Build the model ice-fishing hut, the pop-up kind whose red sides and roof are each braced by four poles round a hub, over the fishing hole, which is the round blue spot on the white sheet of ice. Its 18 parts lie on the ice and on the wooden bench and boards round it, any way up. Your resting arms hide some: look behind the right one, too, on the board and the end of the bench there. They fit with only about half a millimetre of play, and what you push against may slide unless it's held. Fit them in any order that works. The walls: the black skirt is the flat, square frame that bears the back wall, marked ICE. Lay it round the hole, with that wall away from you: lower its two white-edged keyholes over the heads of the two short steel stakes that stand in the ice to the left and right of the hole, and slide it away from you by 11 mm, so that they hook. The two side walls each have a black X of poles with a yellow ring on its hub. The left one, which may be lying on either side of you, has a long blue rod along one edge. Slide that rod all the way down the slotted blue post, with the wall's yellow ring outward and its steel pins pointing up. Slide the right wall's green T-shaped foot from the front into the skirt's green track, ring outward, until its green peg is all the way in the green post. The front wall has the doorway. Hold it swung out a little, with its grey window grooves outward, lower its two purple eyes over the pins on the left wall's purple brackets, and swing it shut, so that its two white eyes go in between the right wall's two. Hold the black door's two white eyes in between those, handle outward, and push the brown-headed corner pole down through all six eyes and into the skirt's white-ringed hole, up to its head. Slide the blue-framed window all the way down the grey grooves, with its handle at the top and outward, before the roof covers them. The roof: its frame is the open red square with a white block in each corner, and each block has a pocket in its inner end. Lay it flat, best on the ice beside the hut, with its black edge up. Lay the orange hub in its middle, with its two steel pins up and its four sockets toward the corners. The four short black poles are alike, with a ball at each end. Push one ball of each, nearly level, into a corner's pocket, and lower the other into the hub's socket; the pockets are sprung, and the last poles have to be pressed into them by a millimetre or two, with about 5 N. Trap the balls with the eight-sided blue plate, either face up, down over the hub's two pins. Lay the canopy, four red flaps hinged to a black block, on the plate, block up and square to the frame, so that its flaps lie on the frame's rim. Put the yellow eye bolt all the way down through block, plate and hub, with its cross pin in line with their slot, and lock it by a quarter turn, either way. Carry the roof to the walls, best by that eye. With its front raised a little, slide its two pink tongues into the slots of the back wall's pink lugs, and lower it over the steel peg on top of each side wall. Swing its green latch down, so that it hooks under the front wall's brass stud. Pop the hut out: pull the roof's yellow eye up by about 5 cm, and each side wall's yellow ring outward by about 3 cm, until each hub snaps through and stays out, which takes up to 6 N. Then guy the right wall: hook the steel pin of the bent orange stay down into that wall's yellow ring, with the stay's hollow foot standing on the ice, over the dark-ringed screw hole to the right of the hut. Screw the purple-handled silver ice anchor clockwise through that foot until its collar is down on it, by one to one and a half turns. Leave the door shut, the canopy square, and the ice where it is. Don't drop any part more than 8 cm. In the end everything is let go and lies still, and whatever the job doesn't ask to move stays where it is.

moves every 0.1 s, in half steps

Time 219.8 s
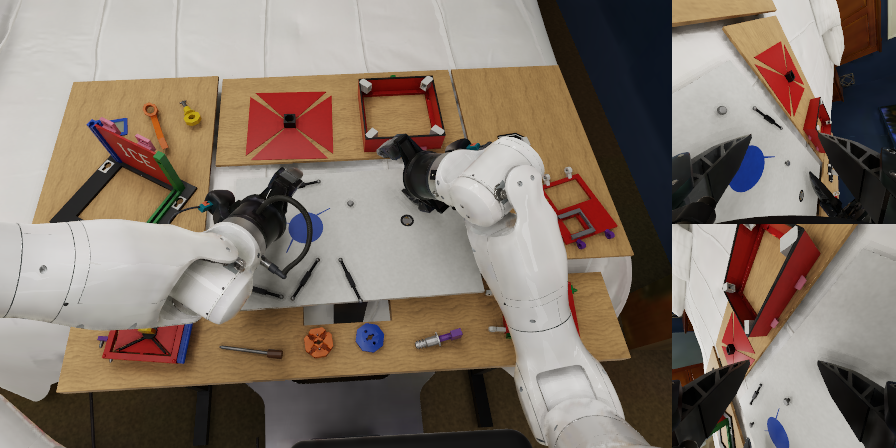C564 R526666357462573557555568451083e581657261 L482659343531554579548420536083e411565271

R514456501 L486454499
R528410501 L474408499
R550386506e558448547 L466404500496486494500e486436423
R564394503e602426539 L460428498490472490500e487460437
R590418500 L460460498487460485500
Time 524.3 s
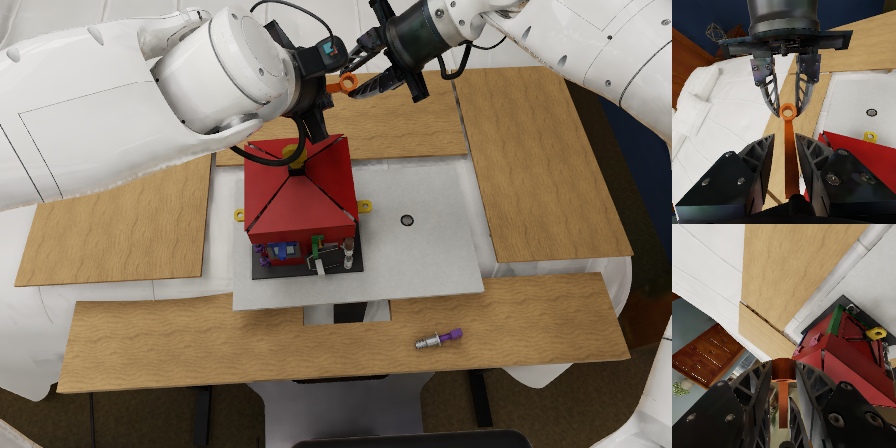C564 R505621367429570508541550424026e583569293 L497615359532570563541550424025e418551266

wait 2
L496490490
L491480482
L482462463
L476448447
L488464465
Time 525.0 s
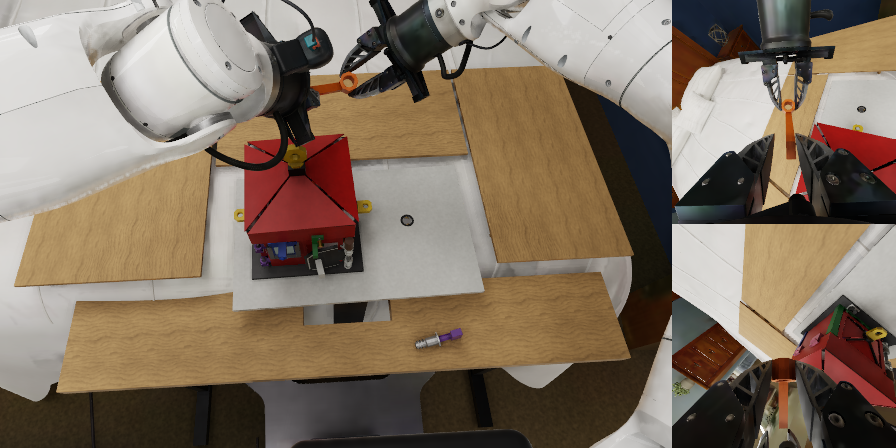C564 R505621367429570508541550424026e583569293 L493607352532570564542550424025e414549260

L501490488
L502506496
L502504496
L502504496
L500504498
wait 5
L510490490503518514500
L521474481509536528500
L525468481510542533500
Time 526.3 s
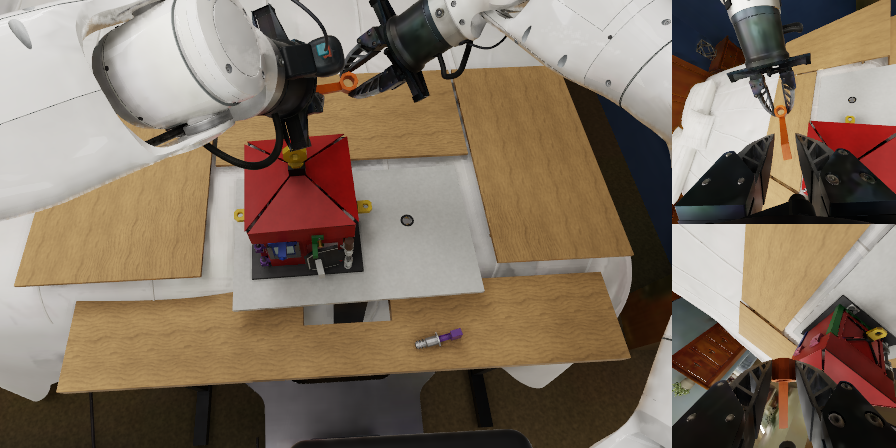C564 R505621367429570508541550424026e583569293 L495604349533572561525555421025e415547258

L523476483508540532500
L521486483508538532500
L521490483508540534500
R510456490494504500490 L521500481508538536500
R521414479488508499490 L521502483508536536500
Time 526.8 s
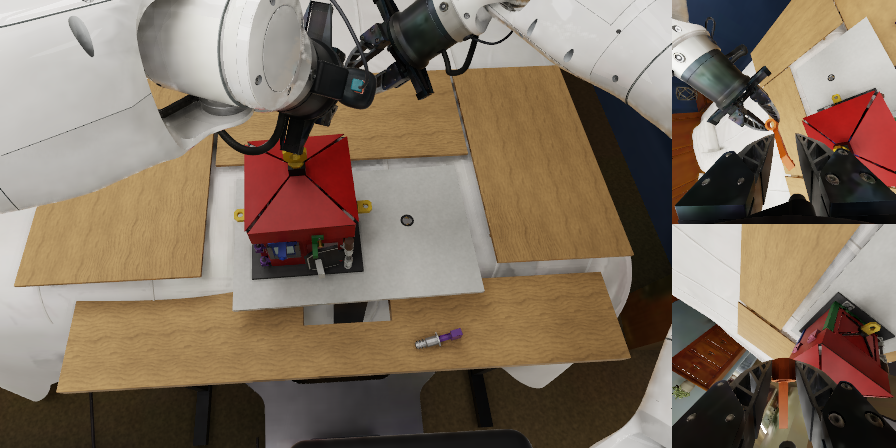C564 R506619366430571507541547422026e583568293 L501602344531578554477561424025e424539256

R525386475488510501490 L523508481508536538500
R527388473486510501490 L523510483510536541500
R544418458478516501490 L523516481510536541500
R559448443470522501490 L523520481510534541500
R563514439470522501490 L523526479510532541500
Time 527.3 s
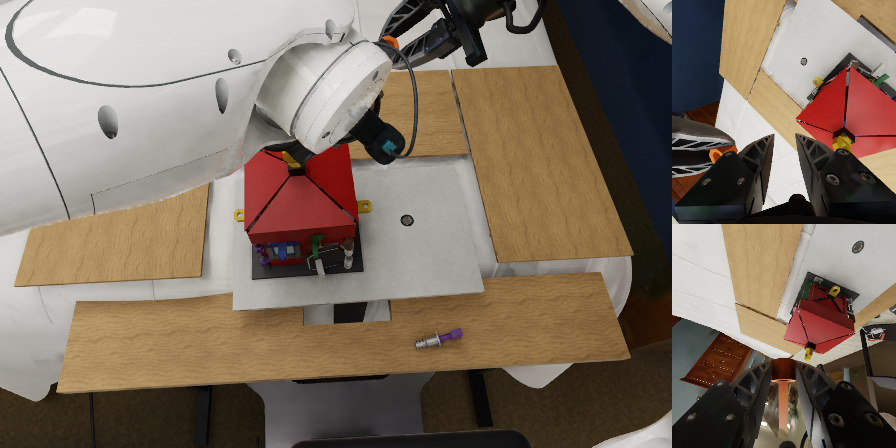C564 R517597355430571503527530408026e592560284 L507607339516583553430547446025e438532256

R553564444472518501490 L525530477512532543500e550486504
R542600452474514499490 L525536477514532543500e554486505
R534604462480512499490 L527542475514532541500
R530610465484508499490 L525550475518530543500
R527612469484508499490 L525554475520530543500
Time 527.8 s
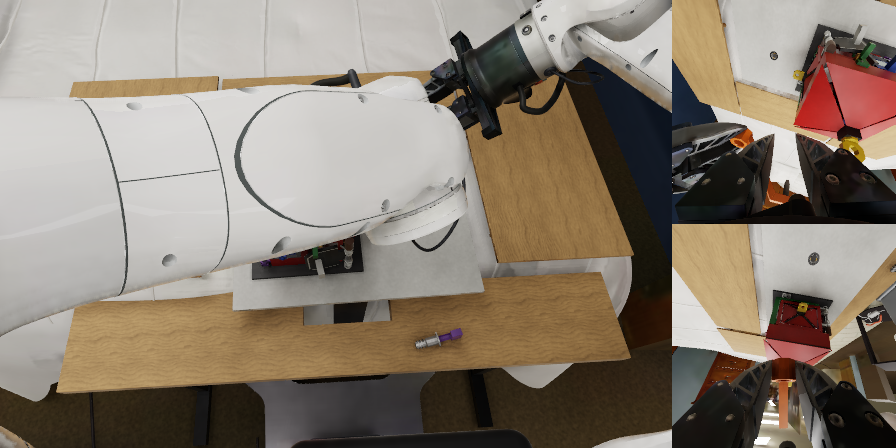C564 R526617347430571499516514402026e605565278 L512616334501579562407524471025e453528256

R521614473486508499490 L525566475522528541500
R517616475488506499490 L525572477524528539500
R517618475488504499490 L515546483513518525500
R517618477488504499490 L504516490502506508500
R517618477488506499490 Le494502508
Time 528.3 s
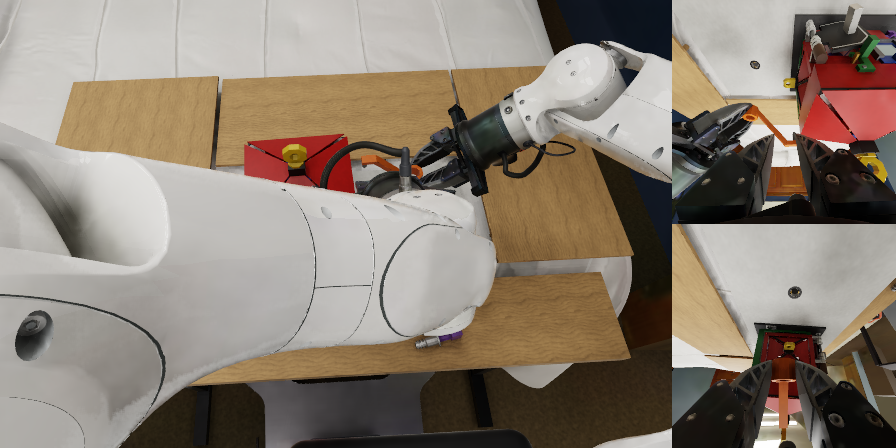C564 R531648342430571497509505401026e609575279 L516628330494569573400501490025e470529256

R515618477488506499490 Le494502508
R511606480490502500490
R507594488494500498490
R502554494
R500522494
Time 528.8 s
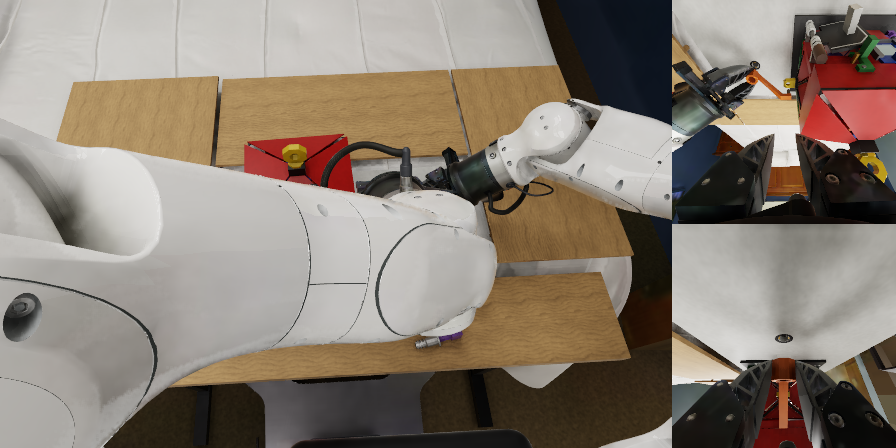C564 R533667339430571495507500400026e608583282 L516628330494569572400501491025e470529257

R500502498
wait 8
R500508500
R500514500
R500518500
R500516500
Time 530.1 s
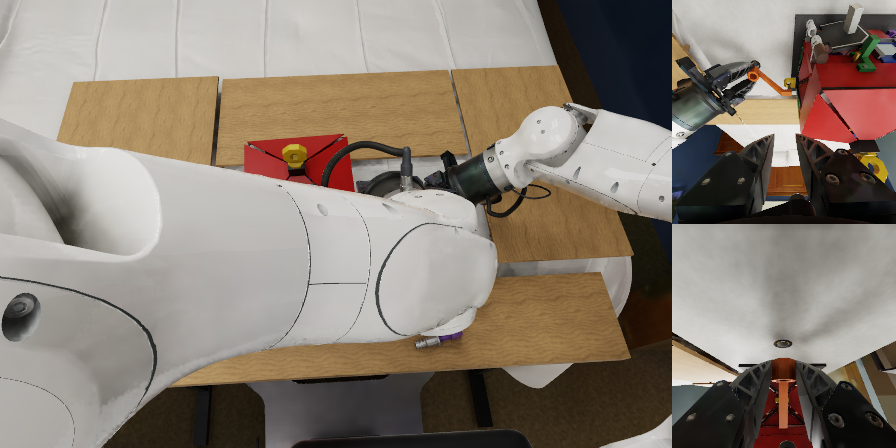C564 R533670339430571495508500400026e608584283 L516628330494569573400501491025e470529257

R500510500
R500504502
hold
R500504502
R500508502
R500510502
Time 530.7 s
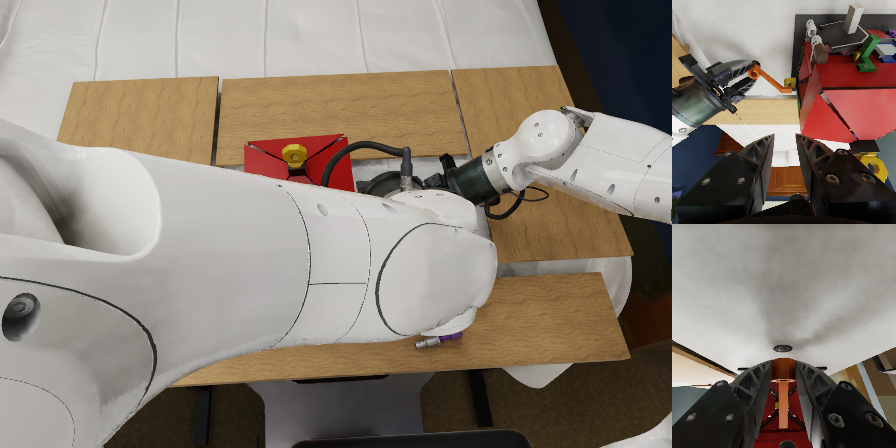C564 R533671339430571494508500400026e607585283 L516628330494569573400501491025e470529257

R500512502
R500512500
R500512500
R500506500
hold
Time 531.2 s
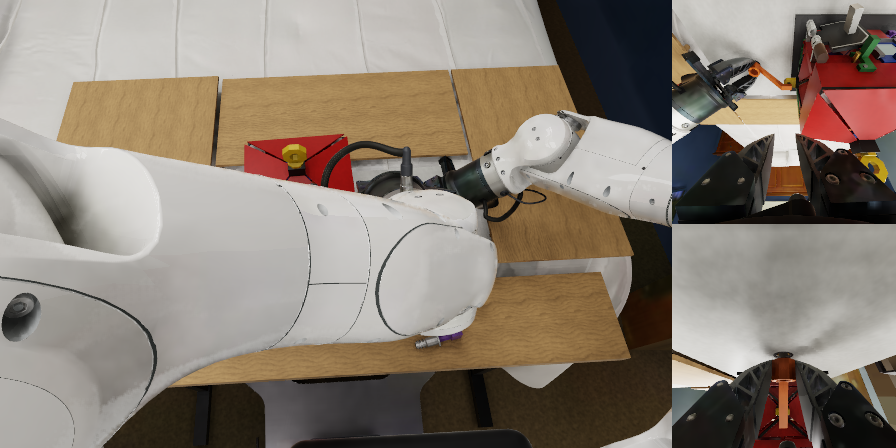C564 R533673339430571495508500400026e607586284 L516628330494569573400501491025e470529257

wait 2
R500506500
R500510500
R500512500500502502490
R500510500
R500506500
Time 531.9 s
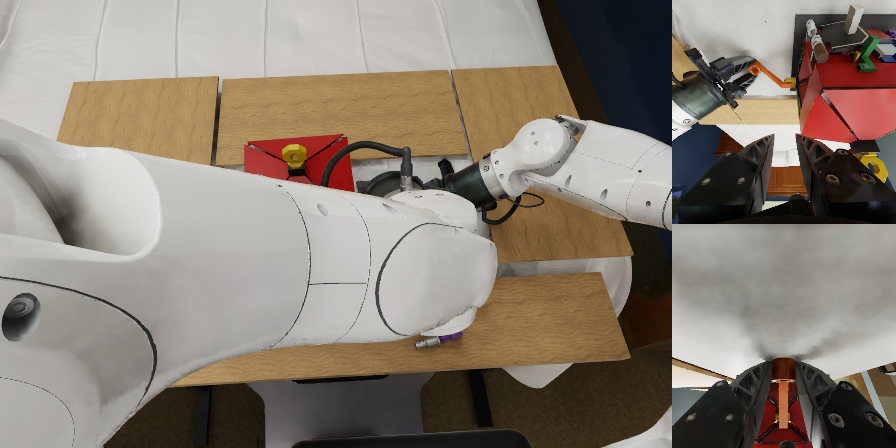C564 R533675339429571495507500400026e607587284 L516628330494569573400501491025e470529257

hold
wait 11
R502502500500500500514
R502502500500500500511
R502502500500500500509
hold
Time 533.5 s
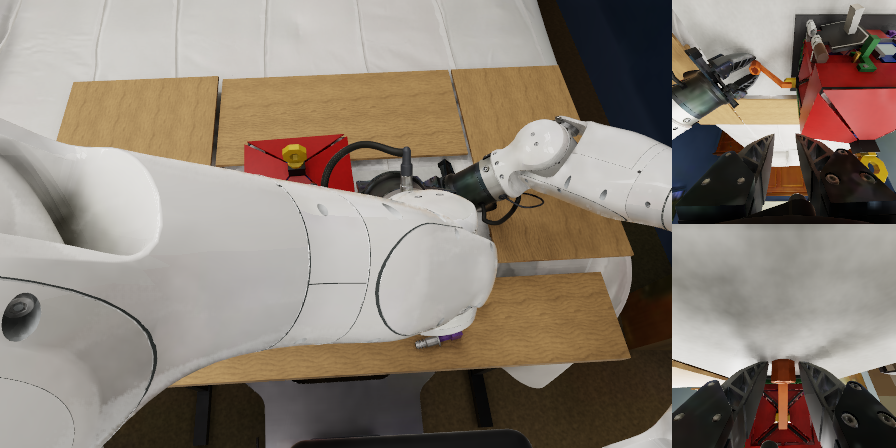C564 R533675339429570495507500400036e607586284 L516628330494569573400501491025e469529258

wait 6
R512488501 L507520480491482486500
R526474501 L516540461479464471500
R540444506504498502500 L522548453476460467500
R546420506508494504500 L522546455476460467500
R530400507518486509500 L520546453476462467500
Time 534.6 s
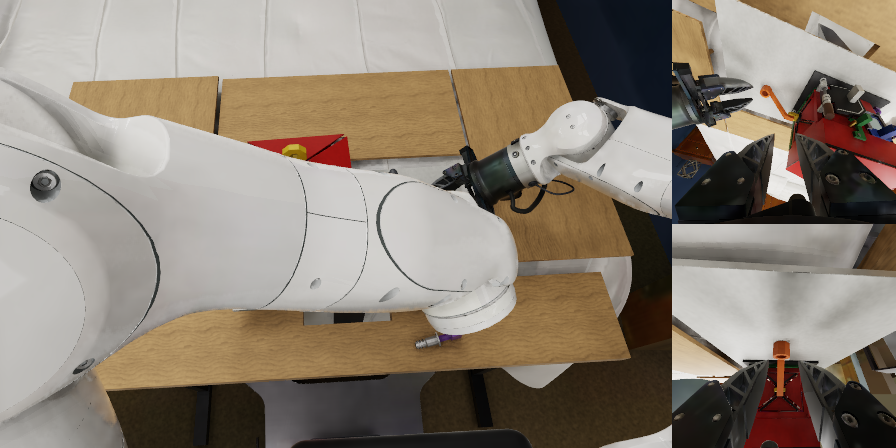C564 R541664339428569494511504401036e612583279 L520638320492582557412521458025e466535268

R512390505523480513500 L522546453476462467500
R504384504525478515500 L522548453476460467500
R506386504525480513500 L522548453476460467500
R506386506525480513494 L520546451476460467500
R506384506527478515494 L520548449473460469500e462558548
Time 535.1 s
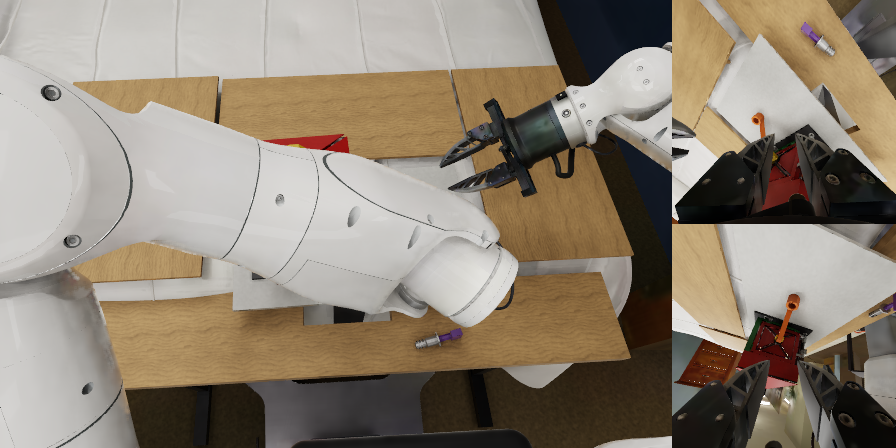C564 R543639338422562493528524407034e616578273 L525648310501592539439531427025e458547281

R506384506527478515495 L521550447473462469500e462564544
R508384504525480515500 L518546451476462467500
R506384504525480515500 L517548447476462467500
R506386504525478515500 L519548447475462469500e465560524
R502430504516488509500 L521548447473462469500e477538511
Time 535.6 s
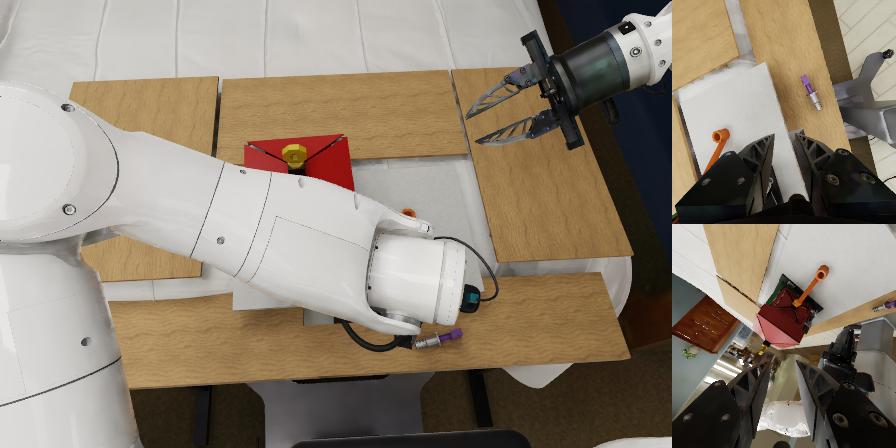C564 R545609339416553489541549423029e615574271 L531661296522596519484523404025e446567292

R498474506506498502500 L516548451475460469500
L514550449475460469500
L515550445473460469500e472552509
L522562459479470475500e495556514
Re494486500 L527574473485478483500
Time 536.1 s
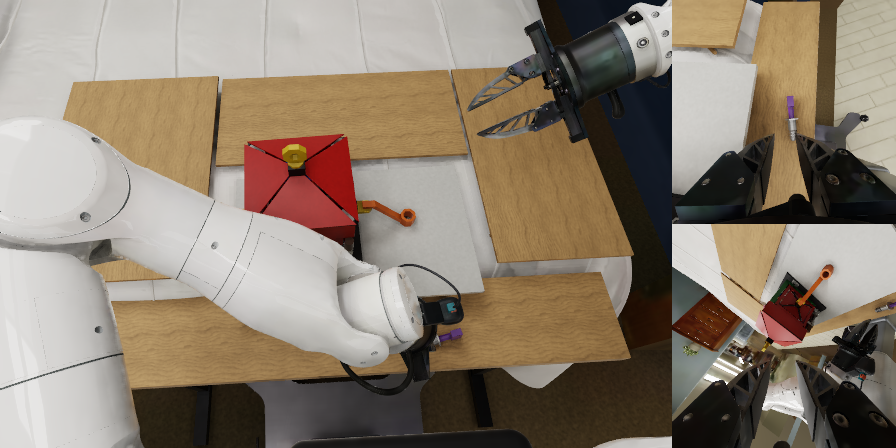C564 R545608339416553489541550424029e615574271 L537675286542590511520503402025e442579294

Re494486500 L517548487492488492500
L504516496
hold
hold
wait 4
L506516502
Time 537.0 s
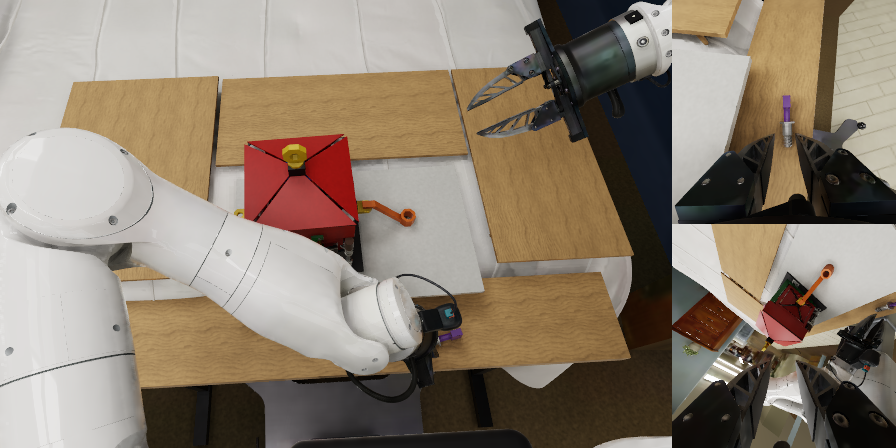C564 R545608339416553489541550424029e614572271 L539679285544589511523501403025e443584296

L512528503
L510528502498502502500
L510522502
L508518504
L508516502
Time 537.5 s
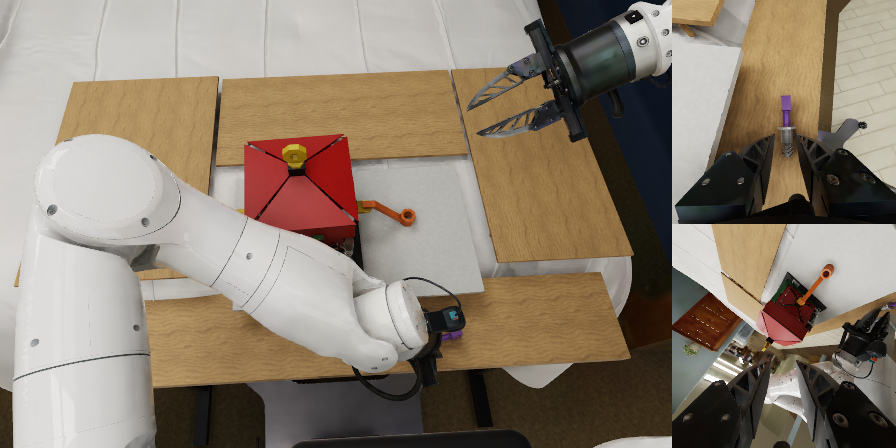C564 R545608339416553489541550424029e614572271 L541685285543590510522500403025e447588297

L508514502
L504510502
L504510502
L506510502
L506512500
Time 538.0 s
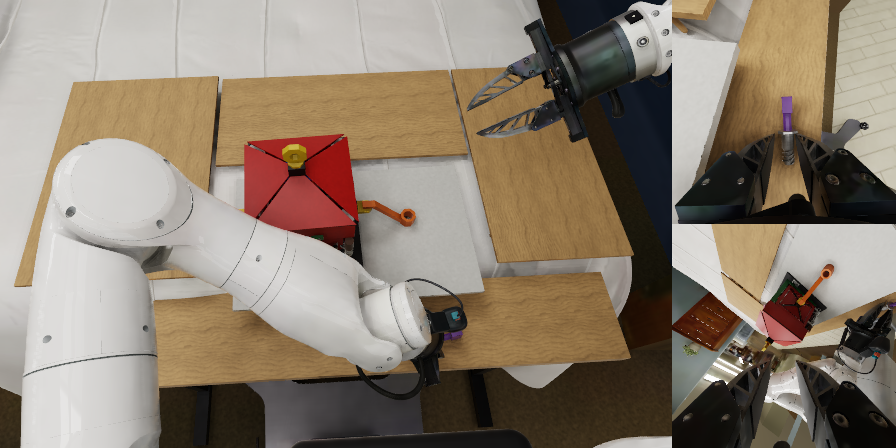C564 R545608339416553489541550424029e614572271 L543688286543590510522500403025e449590298

L504508500
L502504500500500500475
L500502500500500498475
L500500500500500500486
L498500500500500500486
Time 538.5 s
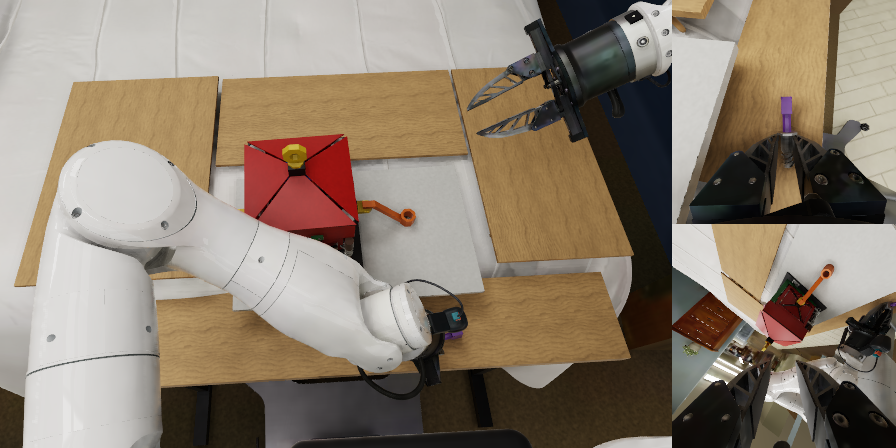C564 R545608339416553489541550424029e614572271 L543689286544589510523500403015e449590297

L498500500500500500486
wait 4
R478514497 L500474498
R458526494 L500448498
R470524491 L499432516506500498490
R492510494 L493432528510500496490
R500504500 L491438528510498496490
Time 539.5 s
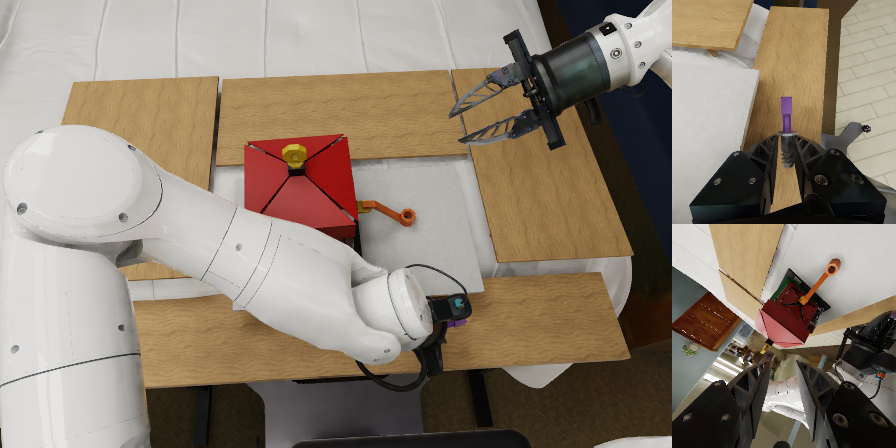C564 R540610339415552490541551424029e614572272 L542676289545588514524504403015e445583296

L488444533512498495490
L486446543516498495490
L484444547518496495490
L491464530512498497490
Re494488500 L491464530512498495490
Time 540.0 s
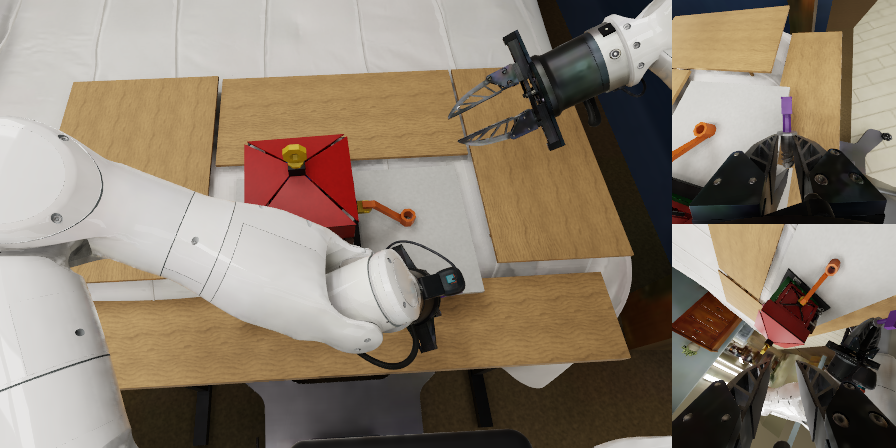C564 R540611339416553489541550424029e614572272 L538664298548584526526514405015e437576292

Re494486500 L486454541514498495490
L484444549516496493490
L490464532512498497490
L491464530512498497490
L486452541514498495490
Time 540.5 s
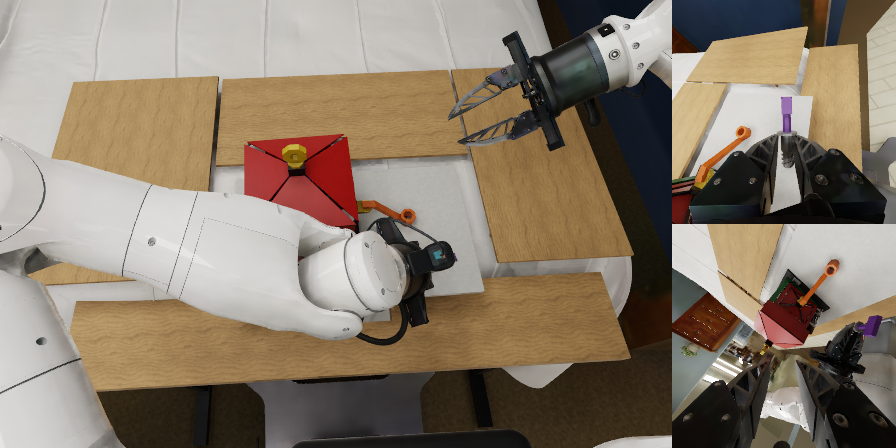C564 R540611339416553489541550424029e613570272 L535654308551578537530524408015e430572288

L482444549518498493490
L488464531512498497490
L491464530510498496490
L486452541514496495490
L482444551518496493490
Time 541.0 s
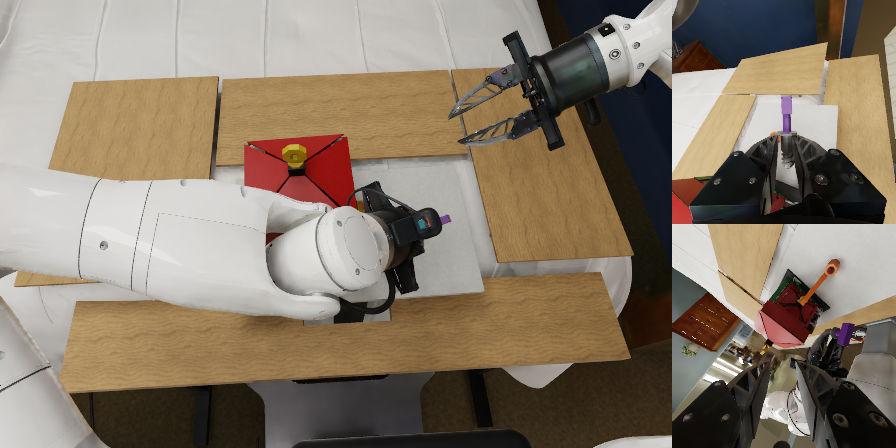C564 R540611339416553490541550424029e613570272 L531642319553570548534534412015e423569283

L489464529512498497490
L491464530510498496490
Re494490500 L486452541514496495490
Re494488500 L484446549518496493490
L490462534512498495490
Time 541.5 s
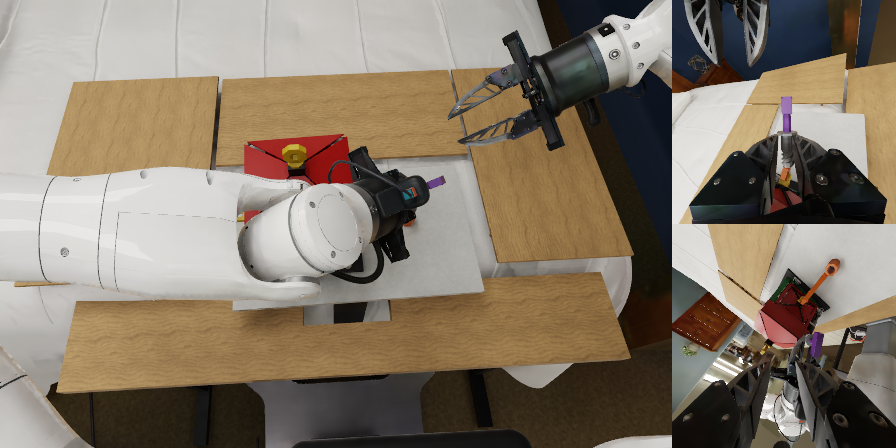C564 R540611339416553489541550424029e612569272 L528632328555561556537543417015e418567278

L491470528508498496490
L491470528510498496490
L491470528510496496490
L491476522506498498490
L493480520506498498490
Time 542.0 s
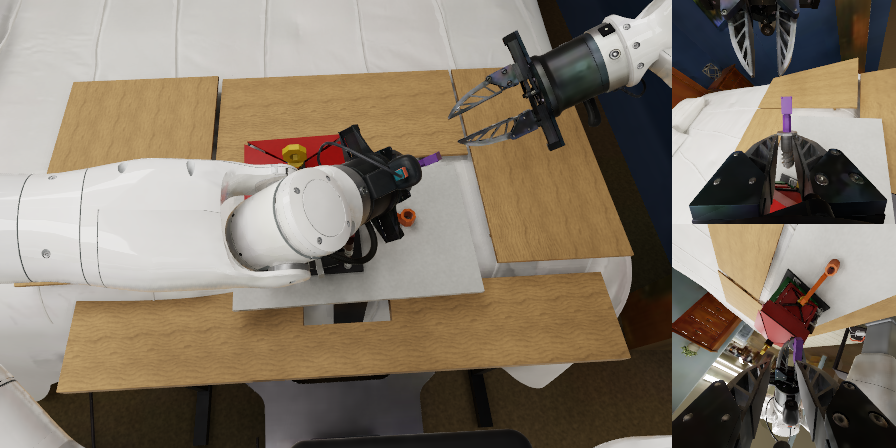C564 R540611339416553490541550424029e612569272 L526627333556557561539547421015e416566276

L495482516506498498490
L497486512
L495486512504498498490
L495486512
L497486512504500498490
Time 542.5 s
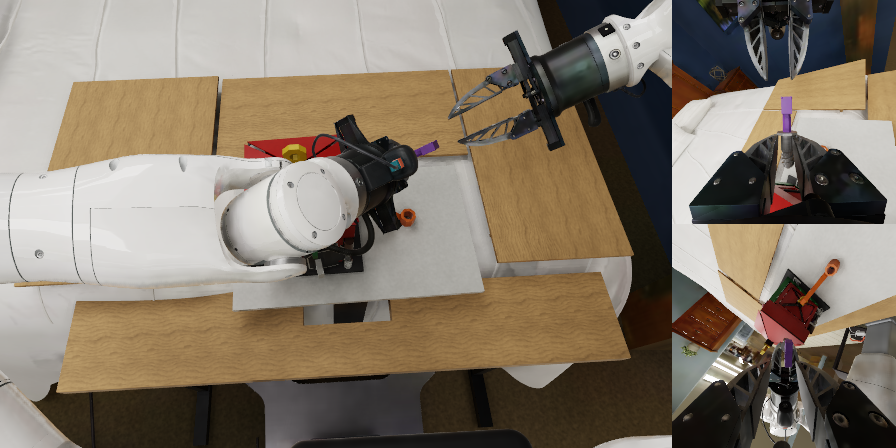C564 R540611339416553490541550424029e612569272 L525624336556554563540549423015e415566275

L497486512
L498490508
L500494504
L500496502
L500496502
L500496502
L500496502
L500496502
hold
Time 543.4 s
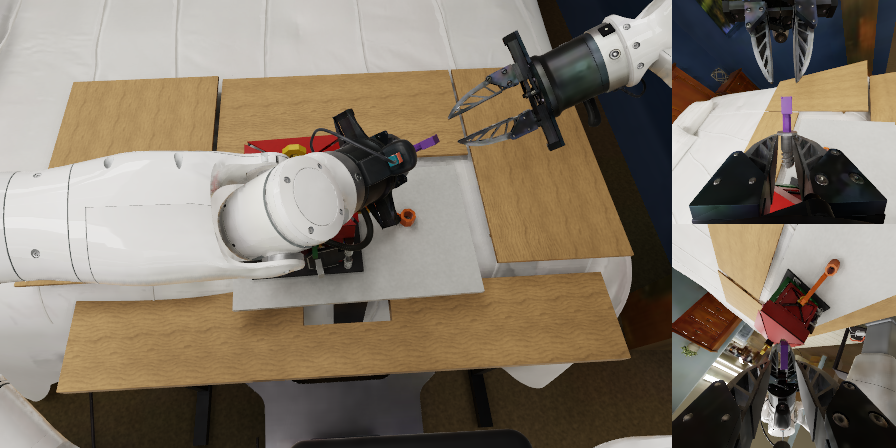C564 R540611339416553490541550424029e612569272 L524622337556553564540550423015e415566275

hold
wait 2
R486508495
R472516493
R478516493
R482514495
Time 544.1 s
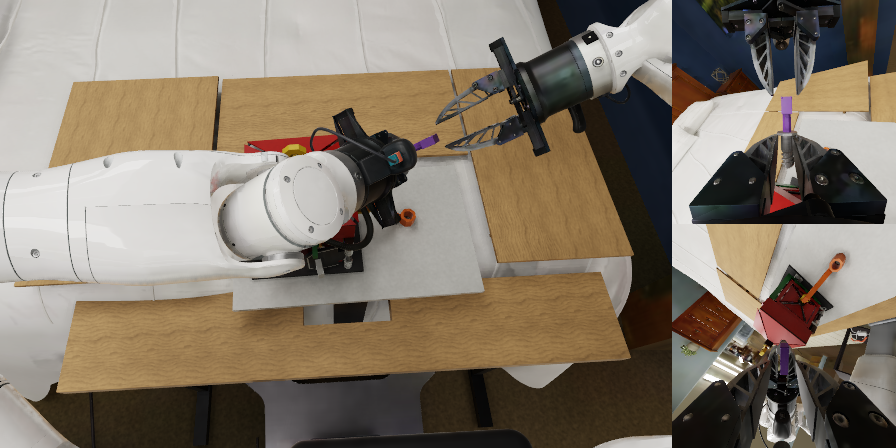C564 R536613338415552490541551424029e612568272 L524622337556553564541550423015e415566275

R484514495498502498500
R484516493
R488512495
R492508498
R492508498
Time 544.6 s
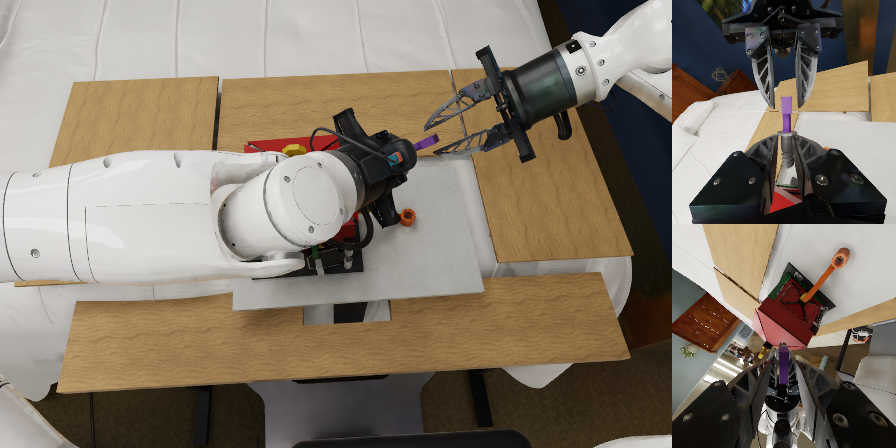C564 R532615337416553490540550423029e611568273 L524622337556553564541550423015e415566275

R492510500
R490510498
R490510498
R494508498
R500506498500500498471
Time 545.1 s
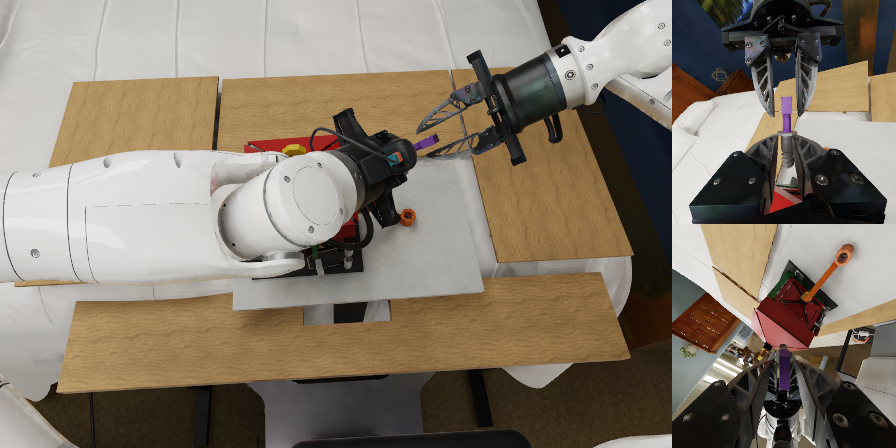C564 R530616337416553490540550423022e611568273 L524622337556553564541550423015e415566275

R502504500500500498471
R500502500500500500486
R502502500500500500491
R502502500500500500491
R502502500500500500491
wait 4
L500500502500498498514
L500500502500498498514
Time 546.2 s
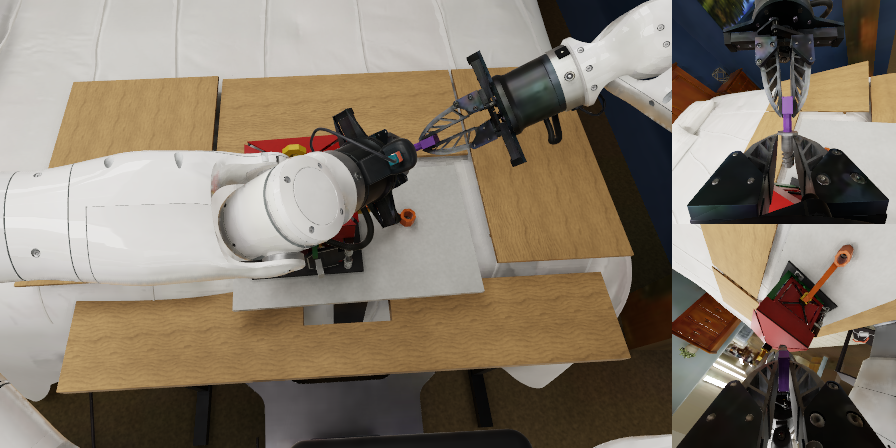C564 R530617337416553490541550423011e611568273 L524622337556553564541550424021e415566275

L500500500502500500511
hold
L502504496
L500504496
L500504496
L493496488
L485488477
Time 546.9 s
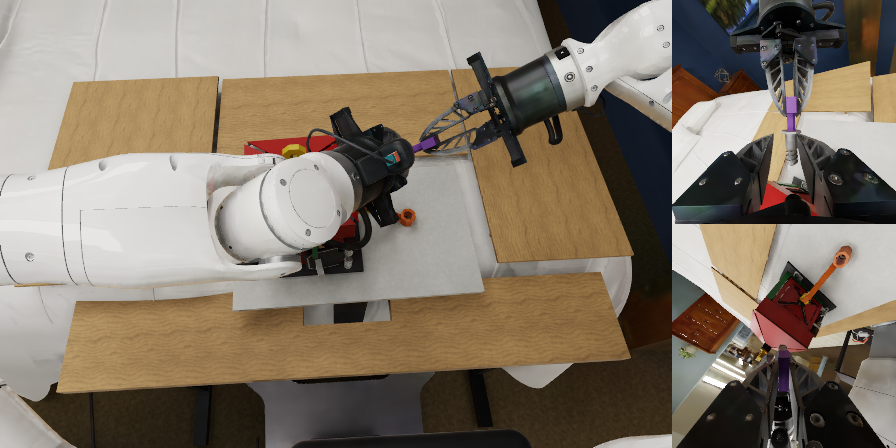C564 R531617337416553490541550423011e611568273 L524621337556552565542550424027e414566274

L470474459
L461462444
L476476463
L497494484
L500504494
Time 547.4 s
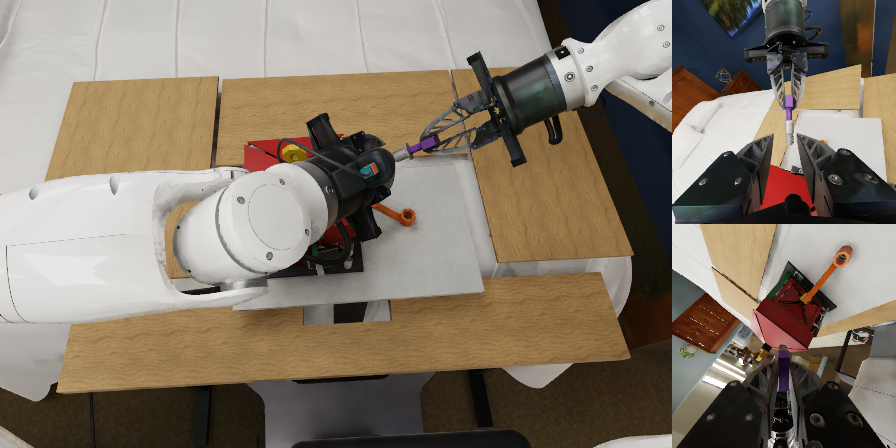C564 R531617337416553490541550423011e611568273 L517615329556552565541550424027e407565265

L500504496
L500504496
L500504496
L500504496
L500504498
L500504498
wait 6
R502524502501504478491 L471492479487506515500
R504546502502506456491 L442482461475512531500
R500552498503504446491 L430462465474510533500
R502552500503504446491 L430464465474510533500
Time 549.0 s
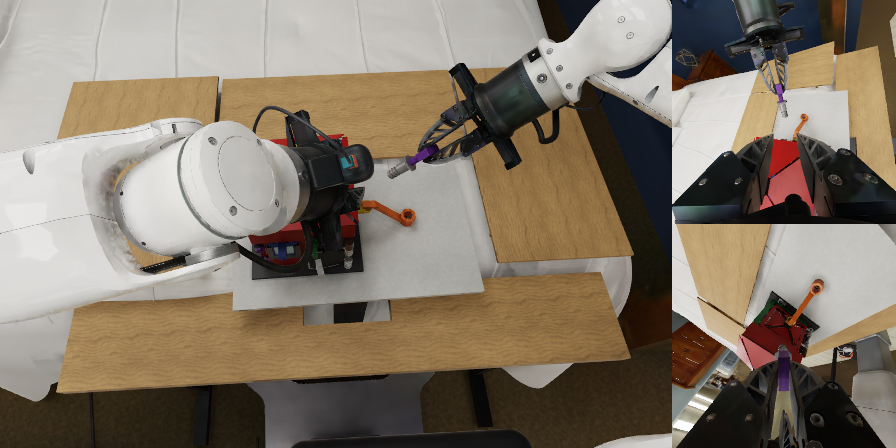C564 R532626338435576494550537421011e605561274 L506614320547574548524542412027e404561257

R504554498502504448491 L432466463475510531500
R504554498502504448491 L430466465475510531500e518438453
R504556498503504446491 L459478484485506519500e522444461
R504556498503504446491 L486488505
R506556498502504448491
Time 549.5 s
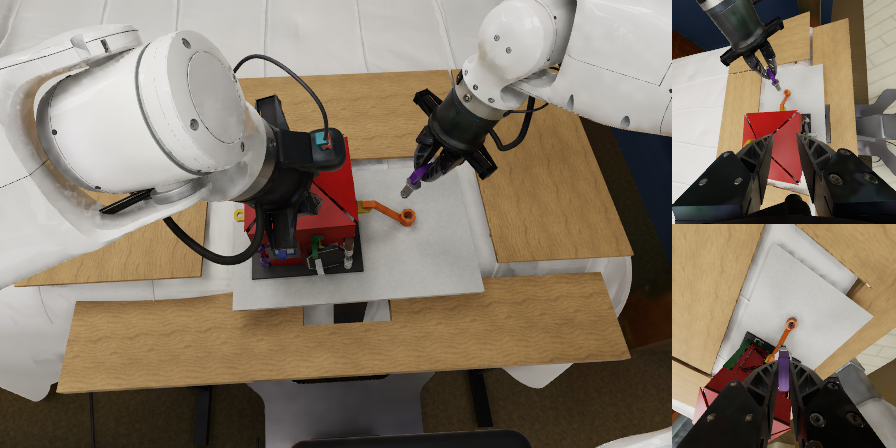C564 R533639339473596499556515419011e591551278 L495609314535588534512531406027e407552250

R506556498502504448491
R504566498500502462491 Le513472477
R502574498499500478491 Le517466473
R504550498498500490491 L496498504
R502518496
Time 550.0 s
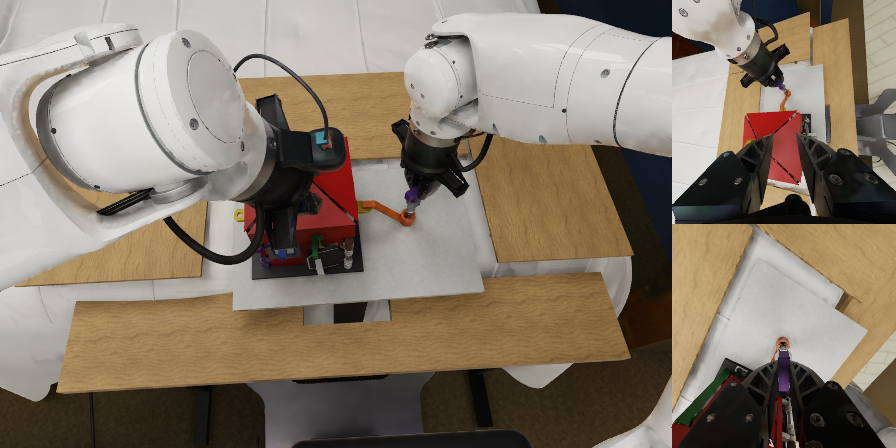C564 R534653339500600500556500417011e576551285 L495609314535588534512532406027e409548247

hold
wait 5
R500508498
R498512498500500502491
R498512498
R500506498
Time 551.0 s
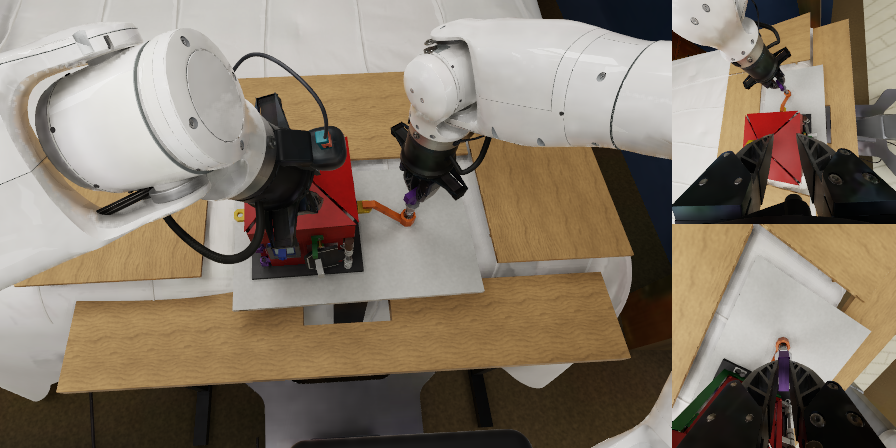C564 R534655339500600500557500417011e576552286 L495609314535587534512532406027e409548247

hold
R500504500
R500508500
R502510500
R502508500
R500508500
